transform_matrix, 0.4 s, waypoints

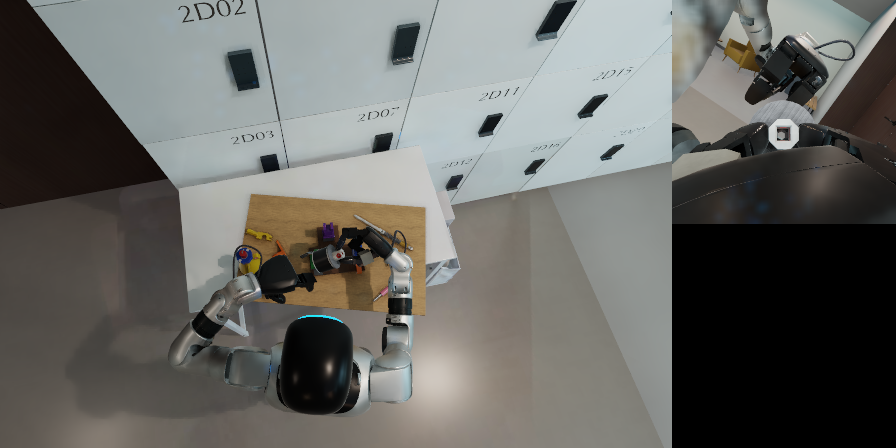R 283 -17 215, -52 85 1, 74 45 50, 21, tips -27 71 135, -26 98 126, -55 42 57. L 179 79 191, -29 -37 -88, 40 -88 24, 56, tips 31 49 129, 35 116 129, 56 43 50. Camera -14 -21 1181, 36 2 -93, 8 -100 1
right matrix: -0.427 0.737 -0.524 0.283 -0.268 0.450 0.852 -0.017 0.863 0.505 0.005 0.215; gripper: 0.021; thumb: -0.027 0.071 0.135; index: -0.026 0.098 0.126; middle: -0.055 0.042 0.057
left matrix: 0.867 0.402 -0.294 0.179 0.285 -0.884 -0.371 0.079 -0.409 0.238 -0.881 0.191; gripper: 0.056; thumb: 0.031 0.049 0.129; index: 0.035 0.116 0.129; middle: 0.056 0.043 0.050

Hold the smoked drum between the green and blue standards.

right matrix: -0.428 0.736 -0.525 0.284 -0.267 0.452 0.851 -0.016 0.863 0.505 0.003 0.216; gripper: 0.000; thumb: -0.026 0.071 0.135; index: -0.026 0.099 0.127
left matrix: 0.908 0.320 -0.271 0.176 0.234 -0.922 -0.308 0.071 -0.349 0.216 -0.912 0.192; gripper: 0.064; thumb: 0.031 0.048 0.129; index: 0.035 0.117 0.129
